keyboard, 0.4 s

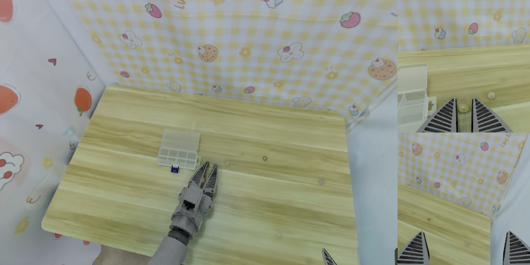R 297 504 -51, 6 33 94, 96 -28 4, 118. L -4 691 187, 35 40 85, 92 0 -38, 22. Camera 707, -6 91 42, 100 7 0

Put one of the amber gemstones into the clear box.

L> x9
